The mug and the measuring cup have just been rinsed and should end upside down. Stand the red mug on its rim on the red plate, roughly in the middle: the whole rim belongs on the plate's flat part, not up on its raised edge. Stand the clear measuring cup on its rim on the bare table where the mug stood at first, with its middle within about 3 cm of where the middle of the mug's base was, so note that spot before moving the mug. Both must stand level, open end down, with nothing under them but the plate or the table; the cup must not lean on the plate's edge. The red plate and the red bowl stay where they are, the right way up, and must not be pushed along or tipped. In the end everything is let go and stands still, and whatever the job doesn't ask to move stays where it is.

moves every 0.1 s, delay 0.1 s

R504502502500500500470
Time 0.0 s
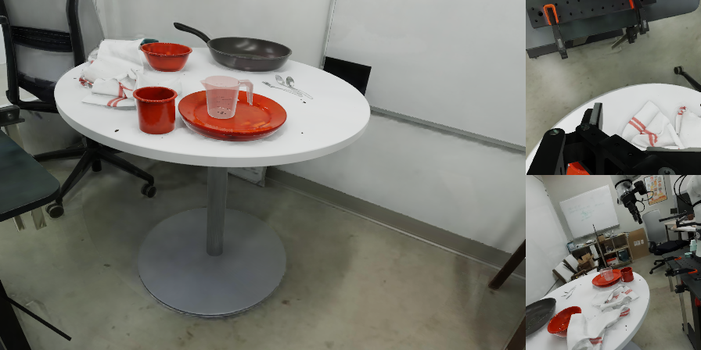C531 R410498418466594507446475580087e339395349

R508505504499500500471
R519512510499501499473
R530518516498502499484
R532518517498502499494
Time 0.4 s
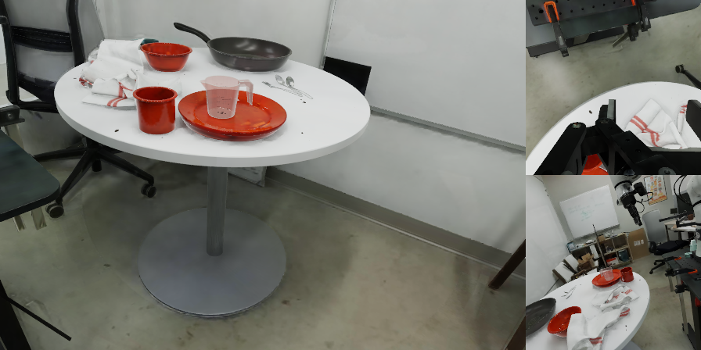C531 R412500418468594507446475580061e341394351

R536520520497502500500
R539521523497502500500
R542523525497502500500
R534518521
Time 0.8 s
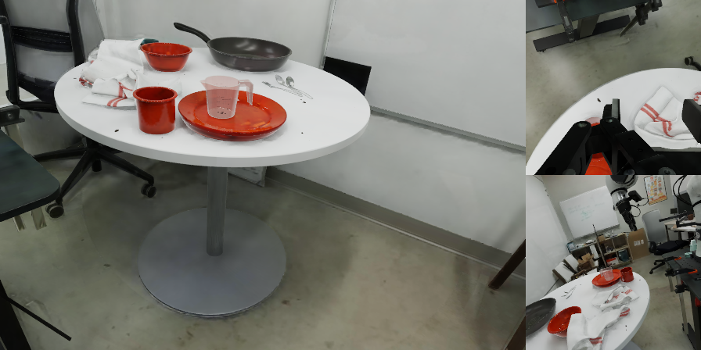C531 R422507423470595505448479583058e350393360

R535518521498501501500
R537519522498501501500
R541520525498502500500
R534517521
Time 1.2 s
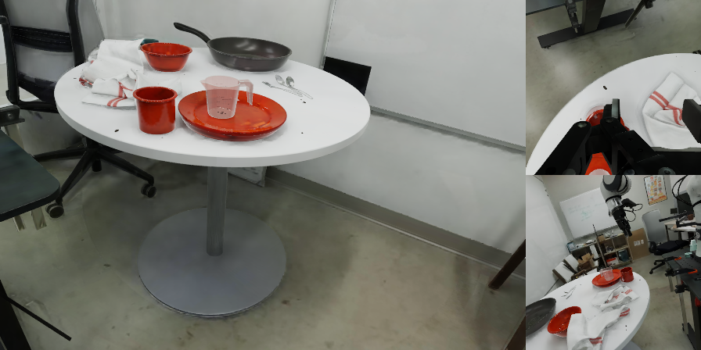C531 R431513428470595502449482584058e360393370

R535519521
R537520522499501500500
R542521524498501499500
R534517520
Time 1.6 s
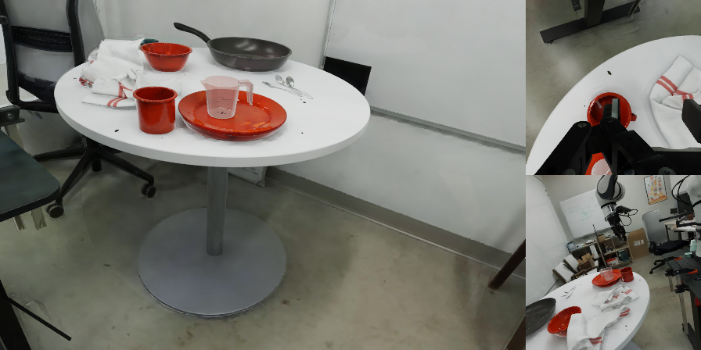C531 R439518432471596501451484586058e368395378

R536519521498501500500
R537520522
R542522524499502499500
R535518519
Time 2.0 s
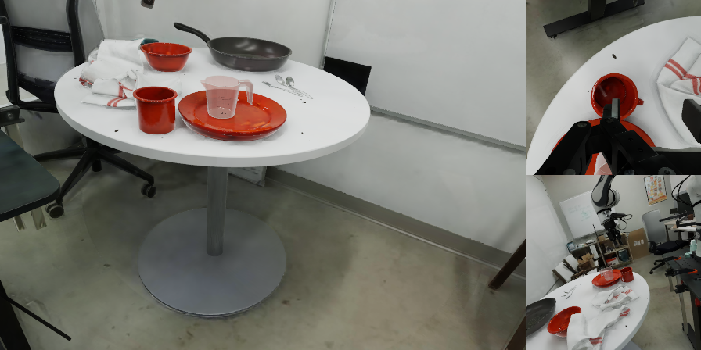C531 R448523436471596499452486587058e376399386

R537519519498502499500
R539520520
R543521523498502499500
R535517519498502500500
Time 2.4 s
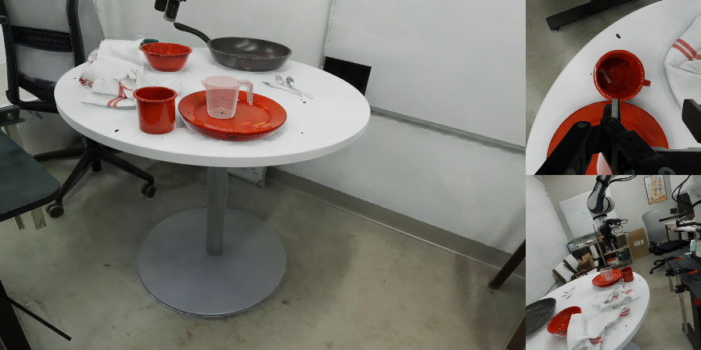C531 R457529441473596498452489587058e384404394

R536519519498503500500
R538520519497504500500
R542521521497504500500
R533516517497504501500
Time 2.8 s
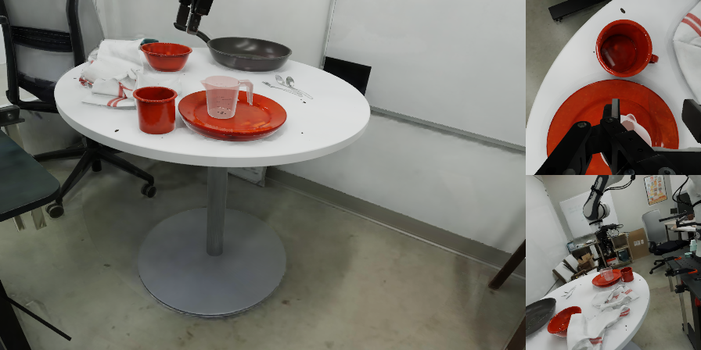C531 R467535446475597496453491588058e391411400

R534517518497504501500
R535518520497504501500
R539519522497504501500
R531515519498504501500
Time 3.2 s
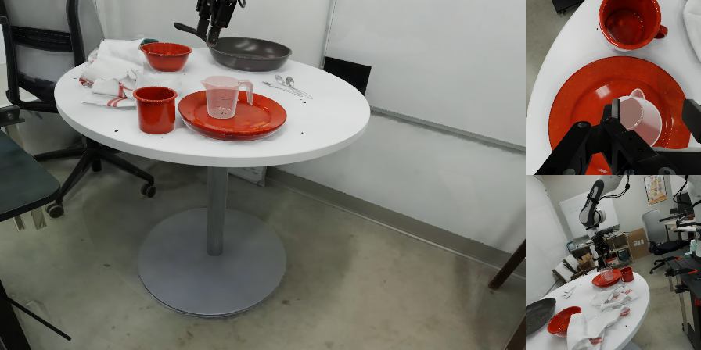C531 R476541450476597494454494589058e397420406

R533517519498504501500
R535519520498504501500
R537519522497504501500
R537519522497504501500
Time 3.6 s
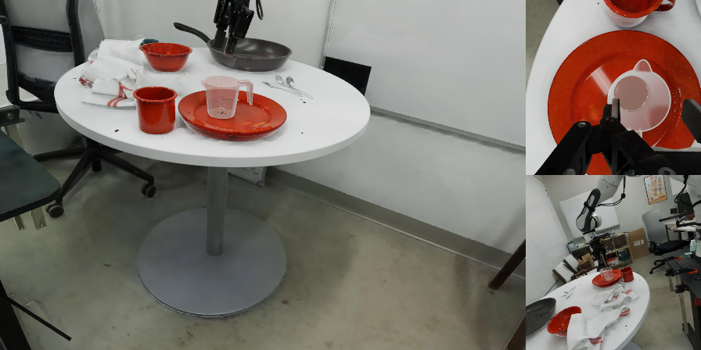C531 R485547454477597492456497590058e404430410

R534518521498504501500
R531516519498504501500
R526512516499504501500
R522509514499503501500
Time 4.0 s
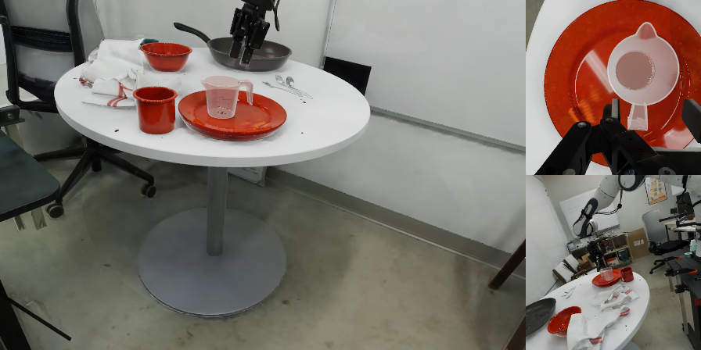C531 R493552459477597490458499591058e410442413

R518506512499503501500
R515504511499503501500
R513503510499503501500
R511503509500503501500
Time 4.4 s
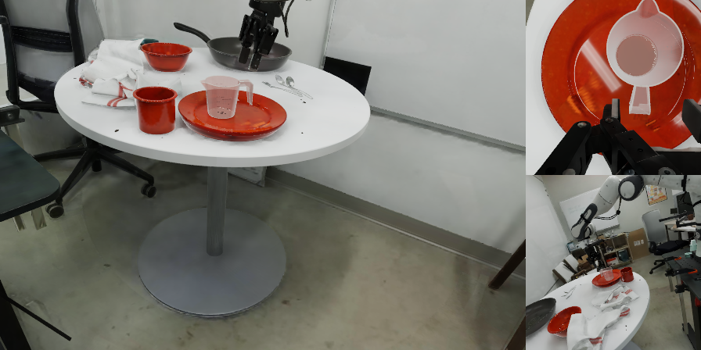C531 R498555461477597489459500591058e413451414

R510502507
R509502506
R508501506
R506500505
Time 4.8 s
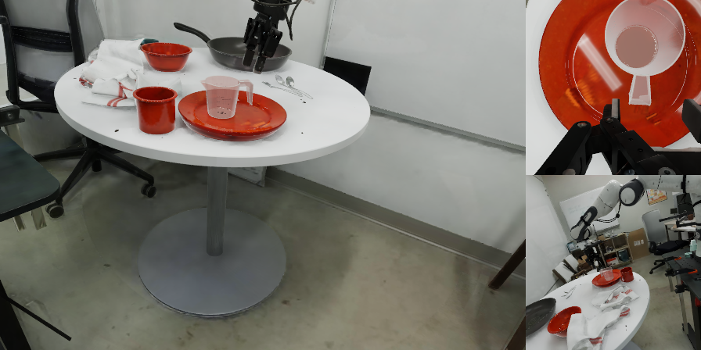C531 R500557462477597489459501591058e415457414

R504499504
R502498504
R501497503
R500496503
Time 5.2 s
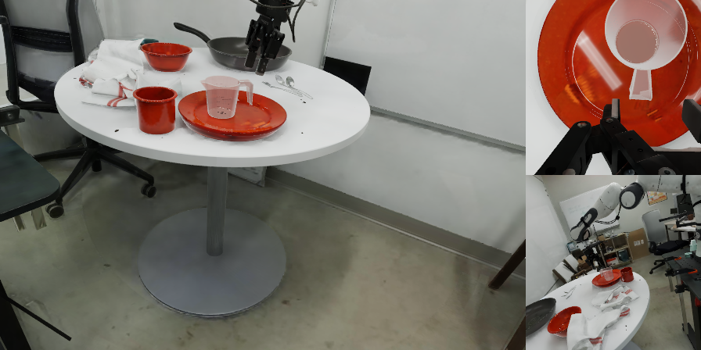C531 R502557463478597489459501591058e416460413

R500496502
R501497502
R501498501
hold
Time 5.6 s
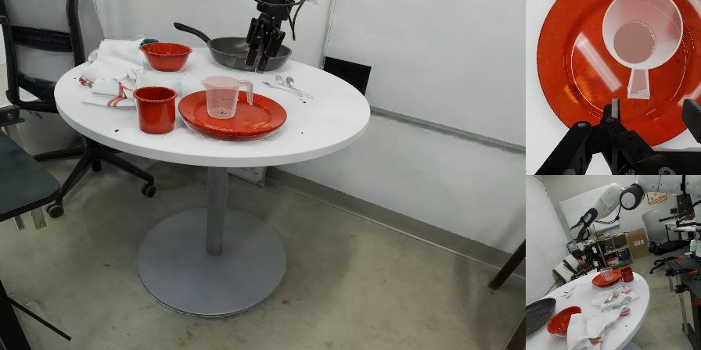C531 R502556463476597490461500592058e416461413

hold
hold
hold
hold
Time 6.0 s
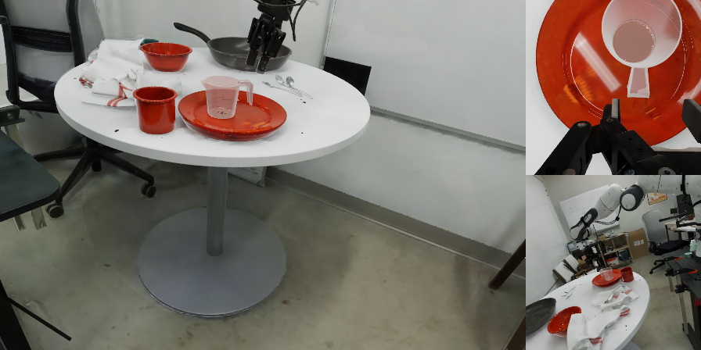C531 R502557463476597490461500592058e417462413

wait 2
R499502498
R499505497499501500500
R499514494
R498520492499502500500
R499521492
R500521493500502499500
R500518495
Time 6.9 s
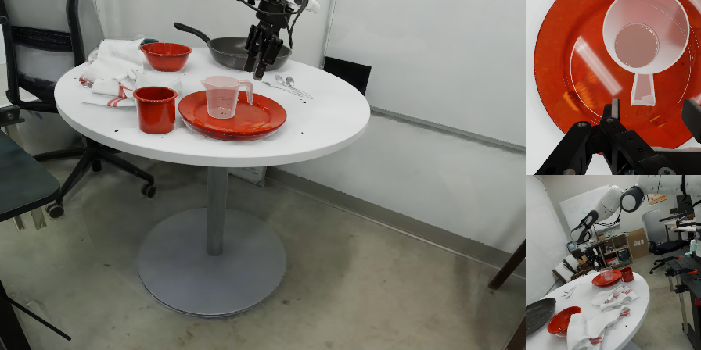C531 R501561462474596489462500593058e417463413

R500516496
R500514497
R500510498
R500510499
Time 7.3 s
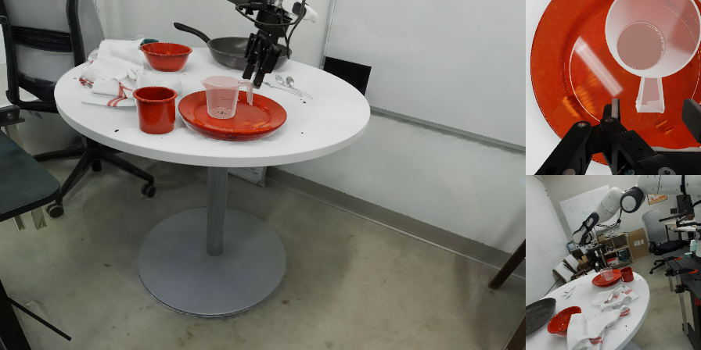C531 R500565461474596489463500593058e417464413

R500511499
R499510499
R499509499
R500508500
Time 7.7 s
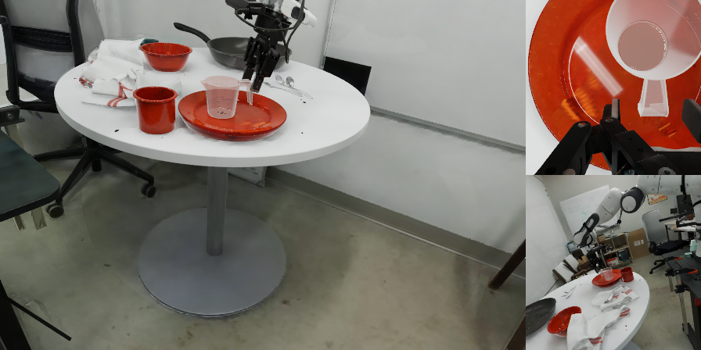C531 R500567460474596490464500593058e417464413

R500505500
R500504501
R501504501501500498460
R501503501501500498460
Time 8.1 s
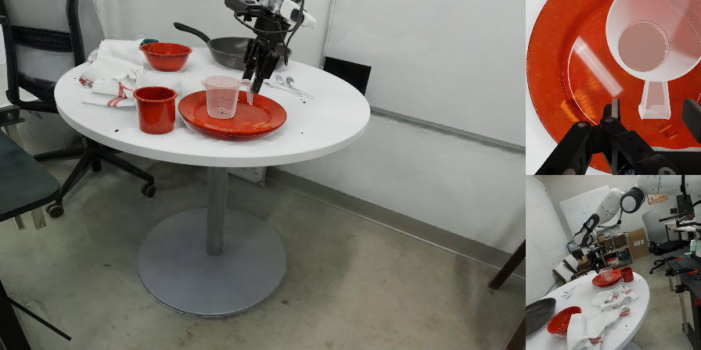C531 R500568460474596490464500593057e417464413

R500502500500500499460
R498500499500500499460
R499498499500500500465
R499497499500500500475
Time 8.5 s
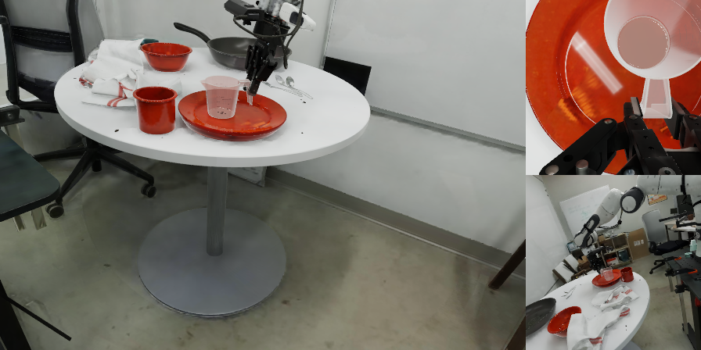C531 R500570460476597490464500593024e417464413

R499497499500500500478
R499497499500500500478
R499497499500500500478
R500498499
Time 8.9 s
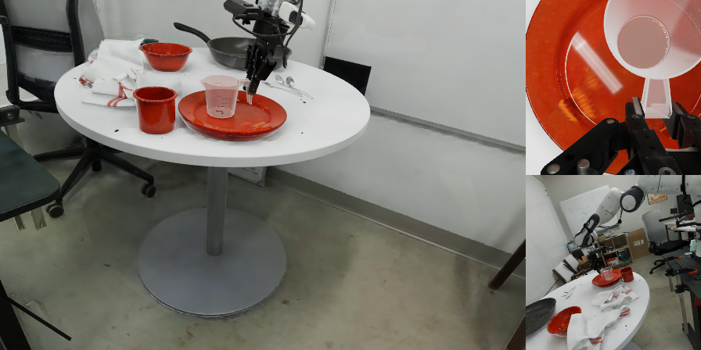C531 R500569460476597491464500593023e417463413

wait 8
R500498501
R500495501
R500484502
R499474502500501500490
